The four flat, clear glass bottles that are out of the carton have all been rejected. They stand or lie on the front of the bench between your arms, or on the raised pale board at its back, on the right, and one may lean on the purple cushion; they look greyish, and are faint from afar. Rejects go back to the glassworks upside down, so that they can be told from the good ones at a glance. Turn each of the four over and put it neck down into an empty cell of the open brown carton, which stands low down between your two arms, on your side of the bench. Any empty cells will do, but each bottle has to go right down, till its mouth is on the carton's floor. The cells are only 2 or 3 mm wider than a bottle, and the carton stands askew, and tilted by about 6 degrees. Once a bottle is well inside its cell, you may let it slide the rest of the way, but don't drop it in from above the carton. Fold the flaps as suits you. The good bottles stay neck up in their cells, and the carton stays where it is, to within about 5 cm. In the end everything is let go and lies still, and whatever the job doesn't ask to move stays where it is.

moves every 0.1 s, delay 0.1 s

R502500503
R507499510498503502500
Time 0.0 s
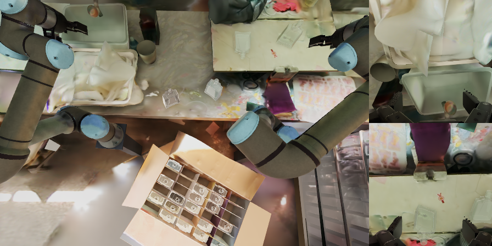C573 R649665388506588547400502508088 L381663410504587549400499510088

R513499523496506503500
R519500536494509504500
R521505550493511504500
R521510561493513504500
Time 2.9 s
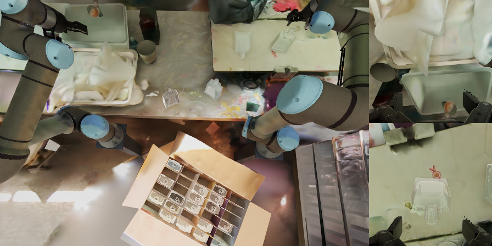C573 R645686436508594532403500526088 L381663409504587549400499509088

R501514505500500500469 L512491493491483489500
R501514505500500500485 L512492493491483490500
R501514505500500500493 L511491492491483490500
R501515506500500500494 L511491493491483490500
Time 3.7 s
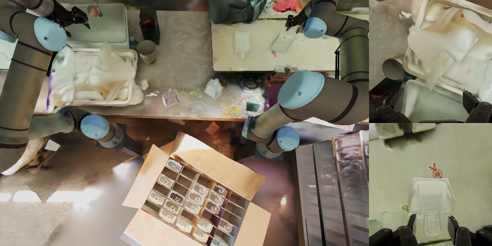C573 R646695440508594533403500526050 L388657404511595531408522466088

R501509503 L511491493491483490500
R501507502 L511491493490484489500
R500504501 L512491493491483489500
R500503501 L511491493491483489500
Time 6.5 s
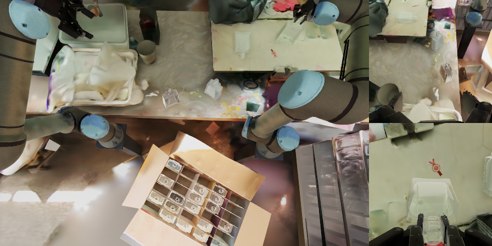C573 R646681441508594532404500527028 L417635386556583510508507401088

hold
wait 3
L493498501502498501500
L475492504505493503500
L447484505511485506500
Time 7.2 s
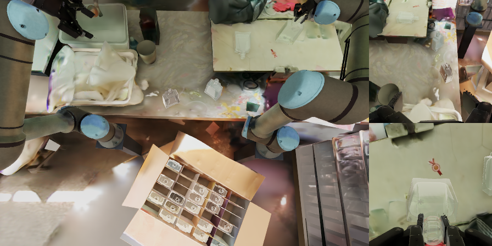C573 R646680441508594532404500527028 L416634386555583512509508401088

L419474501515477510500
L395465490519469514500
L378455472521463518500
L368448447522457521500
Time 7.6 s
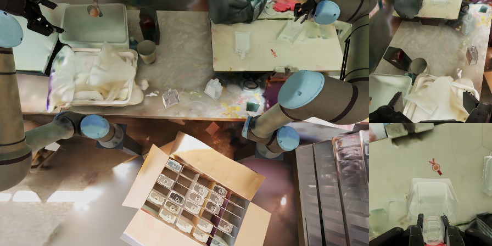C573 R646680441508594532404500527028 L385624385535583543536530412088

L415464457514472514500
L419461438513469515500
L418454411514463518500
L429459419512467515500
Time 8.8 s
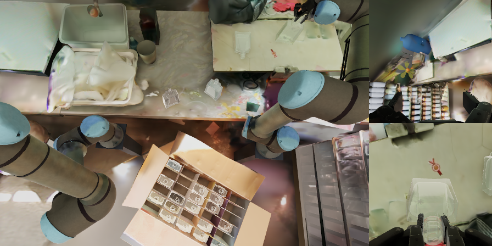C573 R646680441508594532404500527028 L326581288419542540550586512088

L508495473502493503500
L502498493
hold
hold
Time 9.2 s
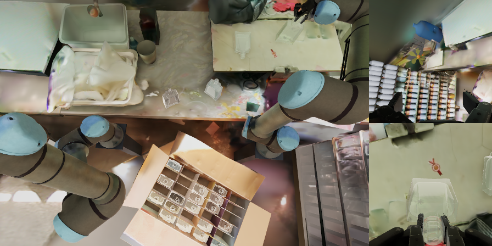C573 R646680441508594532404500527028 L329579277413537533545587519088

hold
L500497497500498500500
L498487488500492501500
L497473475500483502500
L497459461500473503500
L501447448501465504500
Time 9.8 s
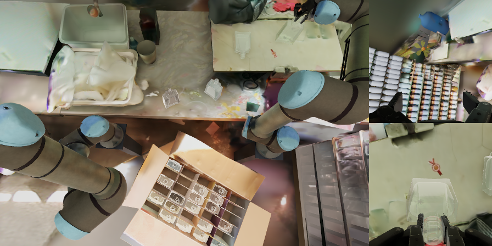C573 R646680441508594532404500527028 L328572270409536521540588525088

L508437437501459506500
L517429428500453508500
L528424423499449509500
L540422423498445510500
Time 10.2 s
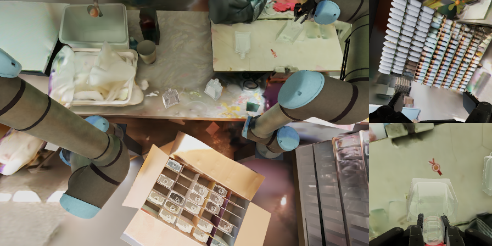C573 R646680441508594532404500527028 L332549247409528471514590541088

L553423427497443511500
L564426433495442511500
L574430442493442512500
L580436455491443511500
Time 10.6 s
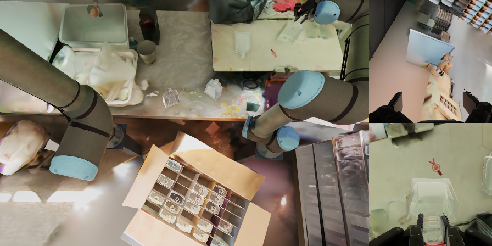C573 R646680441508594532404500527028 L352521220449515415473591532088

L582445468490445510500
L581453481489449509500
L575463492488452508500
L566471500488457506500
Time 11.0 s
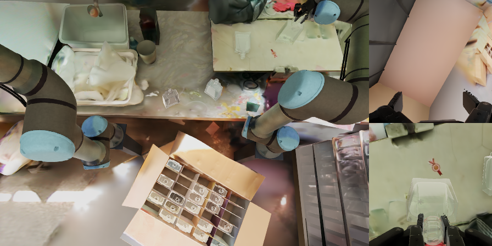C573 R646680441508594532404500527028 L382501208514500401452587493088

L556478506489463504500
L544484508491470503500
L531490508493478502500
L519494505496487501500
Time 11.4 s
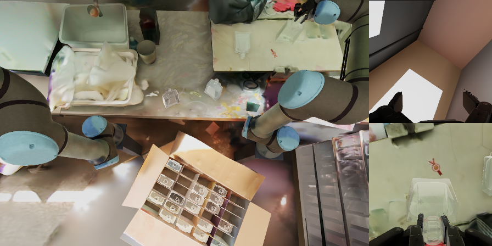C573 R646680441508594532404500527028 L402493210556490418457581460088

L507498502498495500500
L502499501
hold
hold
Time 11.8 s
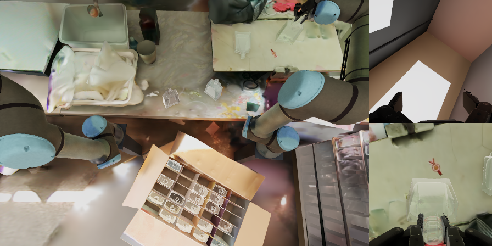C573 R646680441508594532404500527028 L405492211562487423460580455088

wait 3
L505499503499499501500
L521496513497496504500
L546493528492492509500
L573493546488487514500
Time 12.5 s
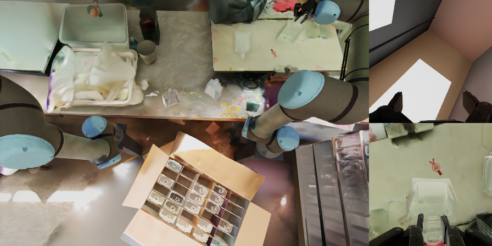C573 R646680441508594532404500527028 L409491214565487425459577452088

L592499561485483519500
L610512577483479523500
L619530589482476526500
L578526561488484518500
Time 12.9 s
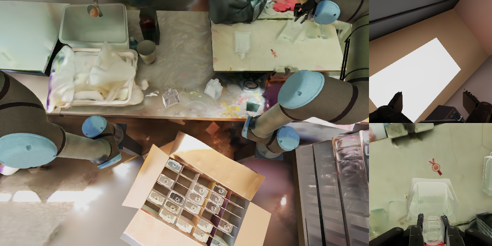C573 R646680441508594532404500527028 L444492237582494444456556429088

L574538565489483519500
L583561579488480524500
L574556570489482522500
L562568569491482522500
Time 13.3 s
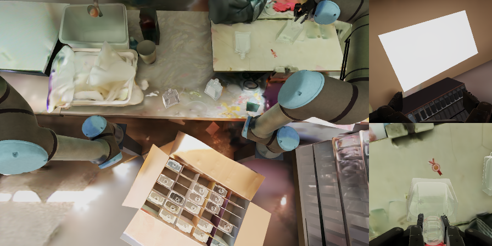C573 R646680441508594532404500527028 L476509263593512465463532412088

L559589576491479526500
L552581567492482523500
L537585562494483523500
L529600564495482526500
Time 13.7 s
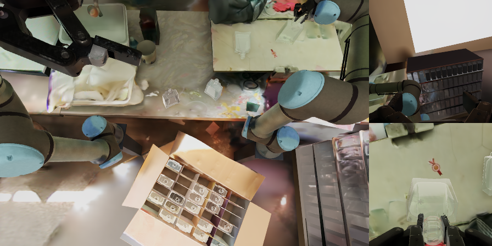C573 R646680441508594532404500527028 L495536287592536484478514404088

L525589557496484523500
L512584547497486521500
L504589546498486522500
L500614556498483528500
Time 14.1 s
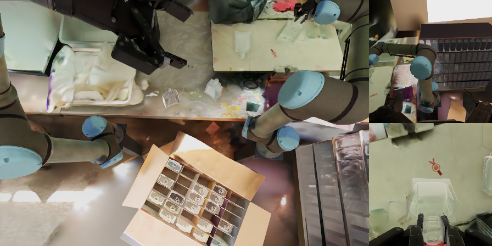C573 R646680441508594532404500527028 L503569307580561499495506400088

L492593543499487523500
L490570530499490518500
L492543518499494511500
L496518507500497505500
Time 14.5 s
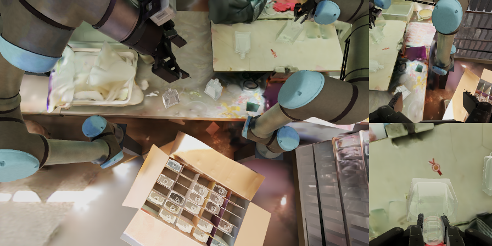C573 R646680441508594532404500527028 L501601322559580510509506401088

L498505501
L499501500
hold
hold
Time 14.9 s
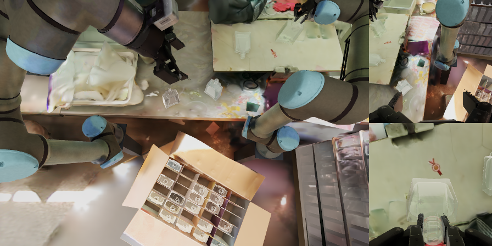C573 R646680441508594532404500527028 L500604323557582511511506401088

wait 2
R497500499
R489499499
R477498498500502501490
R465496496499503502490
R453495493499505503490
R443493490499505503490
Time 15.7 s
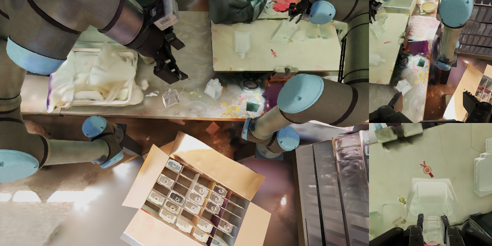C573 R637679440508595531404498529028 L500604323557582511511506401088

R435492486499506503490
R429491481498506503490
R424490476499507504490
R421489470499508504490
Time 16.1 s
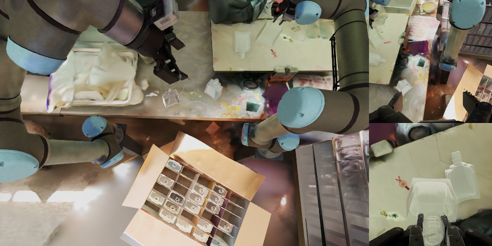C573 R613676435506595529407495536028 L500604323557582511511506401088

R420489463499509503490
R421489457498509503490
R423487451499509503490
R427487446500509503490
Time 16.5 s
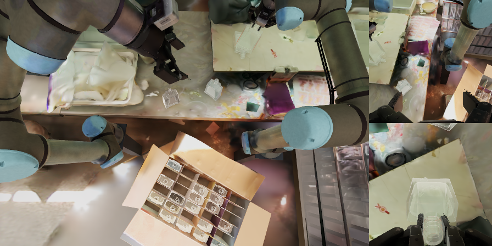C573 R584672421505596527412492546028 L500604323557582511511506401088

R431487442500509502490
R437487439501509502490
R444487437501509502490
R451487436502509502490
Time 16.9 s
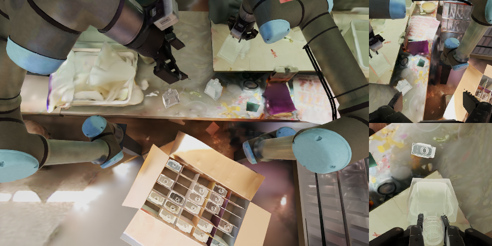C573 R559667400505596527418489556028 L500604323557582511511506401088

R457488437501508502490
R464488440502508502490
R470490443502507502490
R476491448502506502490
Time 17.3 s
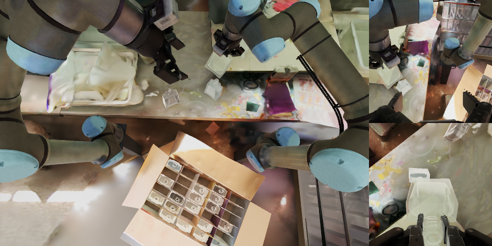C573 R543663378506596528425485564028 L500604323557582511511506401088

R481491453502505502490
R486492460502505501490
R490493468502504501490
R494496477501503501490
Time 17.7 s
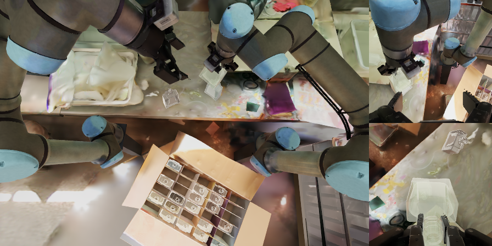C573 R536660361506595530430482569028 L500604323557582511511506401088

R497497486
R499499494
hold
hold
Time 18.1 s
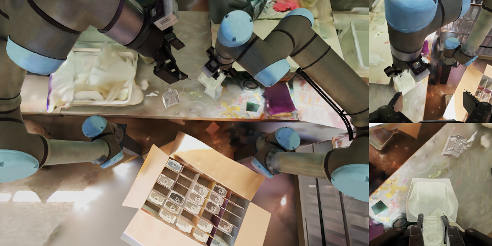C573 R535659357505595531431481570028 L500604323557582511511506401088

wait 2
R498497497505497505490
R497495494511494511490
R496493491514492515490
R497492492514492515490
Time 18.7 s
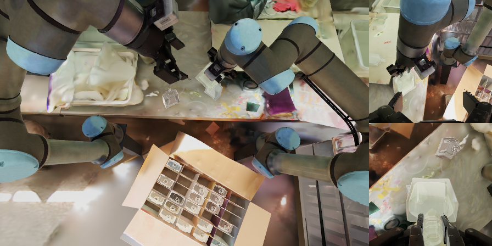C573 R534658355496592539430470565028 L500604323557582511511506401088

R496492492513492516490
R496492491514492516490
R496492491513492517490
R496492492512492516490
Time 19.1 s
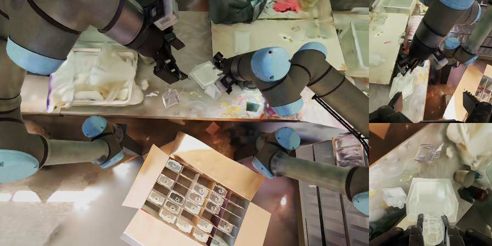C573 R533655352474581553433446550028 L500604323557582511511506401088

R496492492511491517490
R496492492511491517490
R497492491511492518490
R497491491511492518490
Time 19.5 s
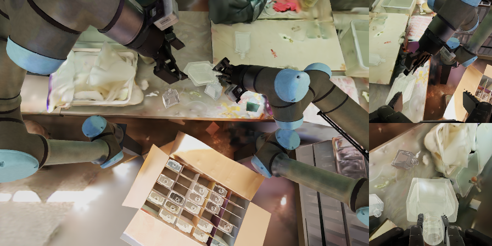C573 R531651349452564560442426534028 L500604323557582511511506401088

R496491491510492518490
R496491492510491518490
R496492491509492519490
R497492491509492519490
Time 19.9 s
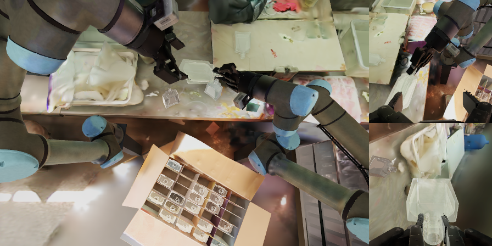C573 R529648346433543560458411518028 L500604323557582511511506401088

R497491491508492519490
R497491491508491519490
R497491491507491519490
R497492491507491520490
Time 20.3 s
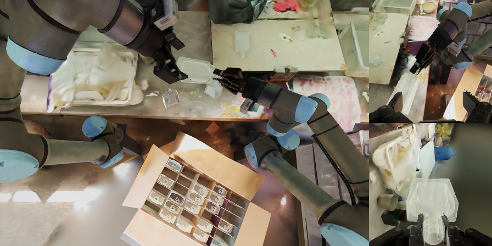C573 R528645343419519556480402504028 L500604323557582511511506401088

R498492491506491520490
R497493490505491520490
R497492491504491519490
R497493491503491520490
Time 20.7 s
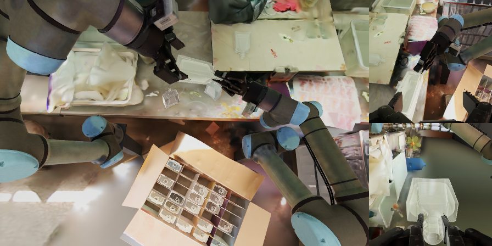C573 R527641339412492546506400495028 L500604323557582511511506401088

R498493492503492520490
R498494491503491520490
R497492491502491520490
R498492491502491520490
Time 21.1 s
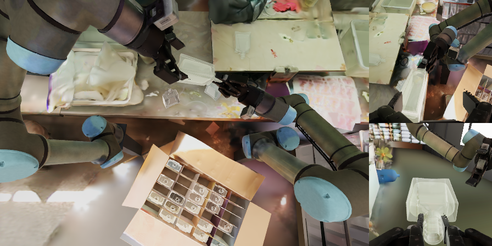C573 R526638336412468535532405492028 L500604323557582511511506401088

R498492491501491521490
R498492491501491521490
R498492491500491521490
R498492491500491520490
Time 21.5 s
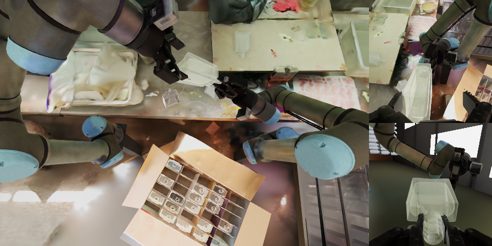C573 R525635332420445525556417496028 L500604323557582511511506401088

R499493492499491519490
R498493492499491519490
R499496494499494512490
R499498497500498505490
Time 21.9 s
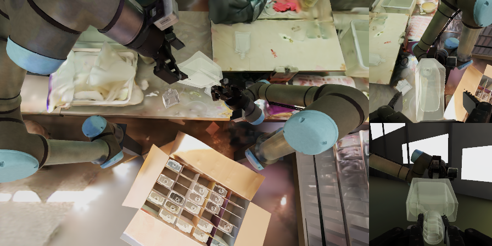C573 R525632329434427517574433503028 L500604323557582511511506401088

hold
hold
hold
hold
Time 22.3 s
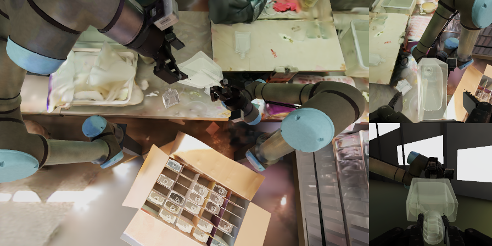C573 R525632329435426516576435504028 L500604323557582511511506401088

L503504500501500500482
L505508500502499500482
L507511500502499499483
L506510500502499499500
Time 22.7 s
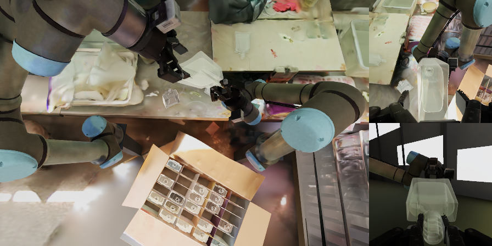C573 R525632329435426516576435504028 L501606323557582512511507401070

L507511501
L509511501
L510512502
L510511502
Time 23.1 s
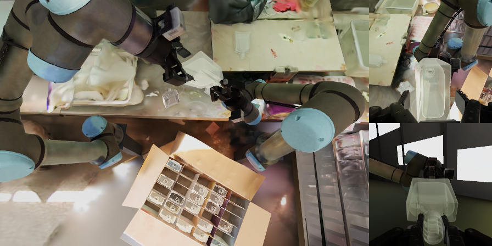C573 R525632329435426516576435504028 L504610324557581514512509401070

L510512502
L511512502
L510511502
L508509502
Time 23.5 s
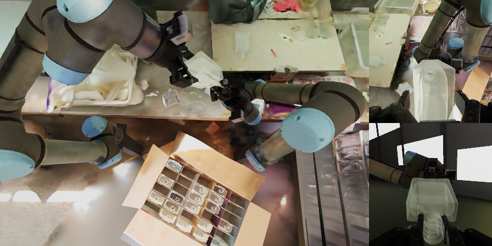C573 R525632329435426516576435504028 L508614324557581514512509401070

L505506501
L504505500
L503504500
L503503500
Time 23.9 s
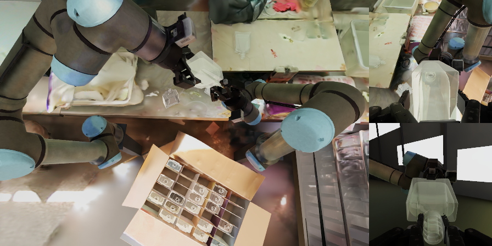C573 R525632329435426516576435504028 L509616325557581514512509401070

L502502500500500500460
L501501500500500500460
L500501500500500500460
L500500500500500500460
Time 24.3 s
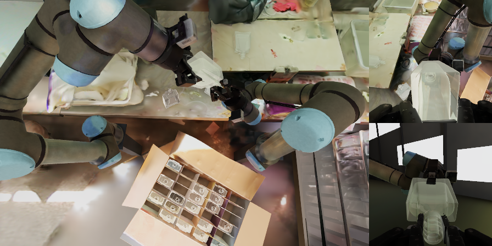C573 R525632329435426516576435504028 L510616325557581514512509401051

R499499500 L500500500500500500460
L500499500500500500460
L500499500500500500460
L500500500
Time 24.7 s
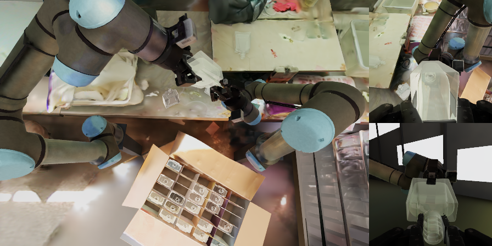C573 R525632329435426516576435504028 L510616325557581514512509401050

R499499500500500500540 L500500500
R499499500500500500540 L499500499
R499499500500500500540 L499499499
R500500500500500500540
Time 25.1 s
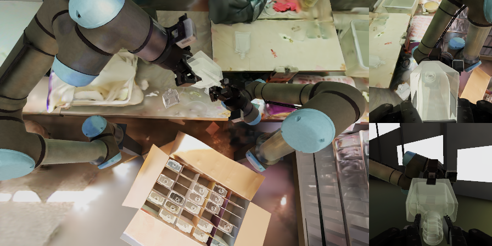C573 R524632329435426516576435504042 L510616325557581514512509401050

R500500500500500500539 L498497499
R500500500500500500527 L497495499
R500497505500500500514 L493491499
R501494509 L491488498
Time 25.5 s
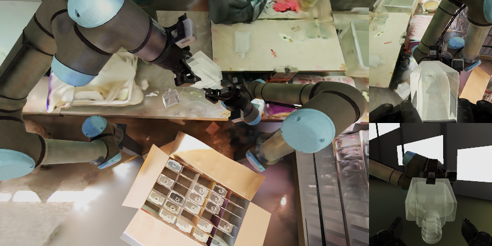C573 R524632329435426516576435504087 L509616325557581514512508401050

R501491513 L489486498
R501491513 L490486497
R500491514 L489486497
R501491513 L490487497
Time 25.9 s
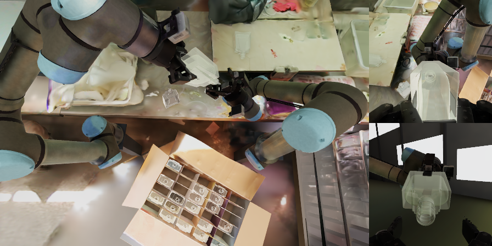C573 R525629333435426516576435504088 L505612324557581514512508401050

R501491513 L489487498
R501491513 L490486498
R500495509 L493490498
R500498504 L497495499
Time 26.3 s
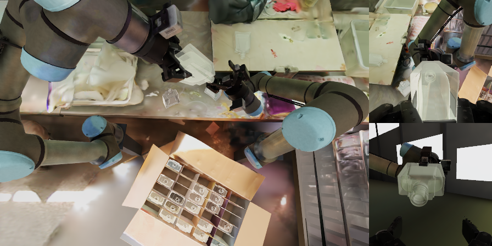C573 R525626338435426516576435504088 L502607323557581514512509401050

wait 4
R500501502499500500500
R499503509496502498500
R497507518492505496500
R496513528488509493500
